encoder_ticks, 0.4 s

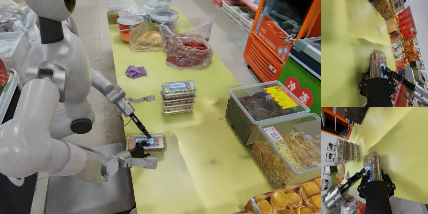R joints -19 96 -48 -116 128 -17 24, 305 -275 57, 67 51 -54, -11 -64 -76, 41. L joints -9 9 62 -101 -80 10 38, 327 -194 57, 49 -69 -53, -10 -65 76, 41. Camera 242 -848 887, 16 70 -70, 98 -22 0
1835,3144,1501,731,3502,1860,2324,41,1948,2147,2754,903,1139,2161,2477,41

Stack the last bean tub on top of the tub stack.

1841,3162,1503,711,3515,1858,2328,33,1946,2149,2749,883,1128,2172,2488,33
